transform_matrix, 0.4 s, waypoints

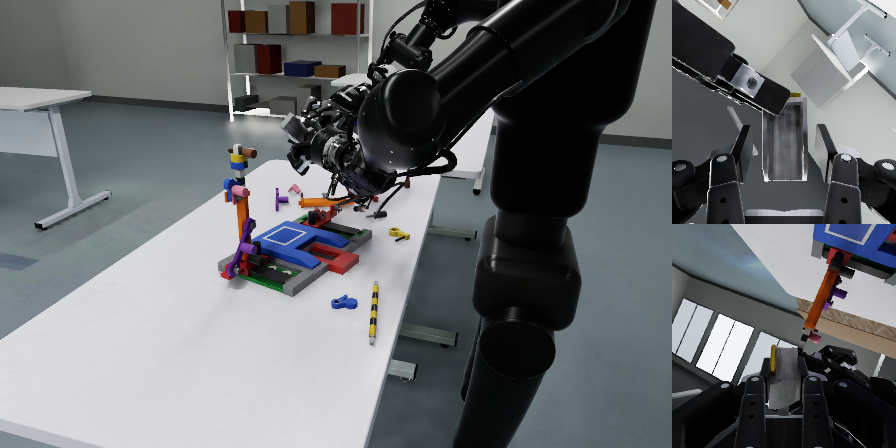R 466 -5 238, 38 87 -31, -89 25 -39, 26. L 454 31 245, 77 -64 1, 47 55 -69, 51. Camera 28 912 470, 34 -85 -40, -93 -37 0
right matrix: 0.263 -0.885 0.384 0.466 -0.420 0.253 0.871 -0.005 -0.868 -0.391 -0.306 0.238; gripper: 0.026
left matrix: -0.438 0.471 0.766 0.454 -0.538 0.546 -0.643 0.031 -0.721 -0.693 0.014 0.245; gripper: 0.051

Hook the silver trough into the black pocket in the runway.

right matrix: 0.265 -0.885 0.382 0.466 -0.421 0.250 0.872 -0.006 -0.868 -0.392 -0.306 0.238; gripper: 0.000
left matrix: -0.437 0.471 0.766 0.455 -0.537 0.547 -0.642 0.031 -0.722 -0.692 0.014 0.245; gripper: 0.000
